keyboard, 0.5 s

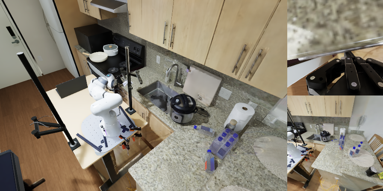R -348 1282 1588, 21 91 36, 48 23 -85, 1. Camera 1353, 0 66 75, 100 0 0

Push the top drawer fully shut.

> d6 r2 w5 i1 l1 x1
